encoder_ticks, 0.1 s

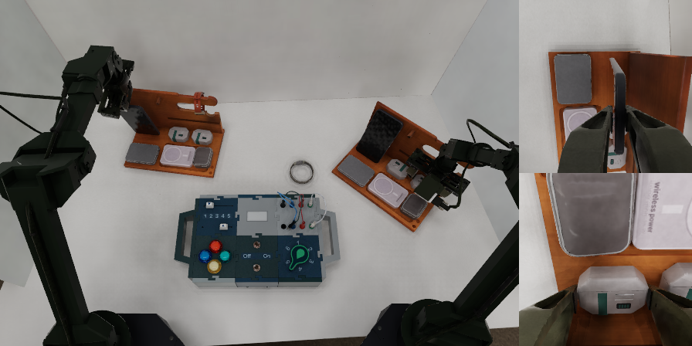R joints -19 26 24 -2 30 -155, 377 -453 34, 11 -7 -99, 69 72 3, 61. L joints 5 38 -26 6 66 -82, 562 341 182, 19 14 -97, 97 -17 16, 9. Camera -3 -1 871, 46 0 -89, -3 -100 -2
1836,2343,2324,2030,2391,284,61,2101,2484,1755,2113,2799,1119,9

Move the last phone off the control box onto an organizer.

1841,2343,2326,2031,2391,288,50,2102,2498,1755,2110,2799,1120,0
